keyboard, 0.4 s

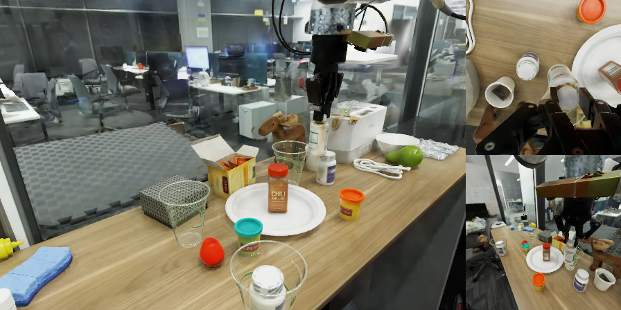R 199 167 663, -2 100 2, -66 0 -75, 27. Camera 368, -1 37 93, 100 4 0

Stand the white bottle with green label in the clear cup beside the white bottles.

> a31 r6 w17 e4 x27
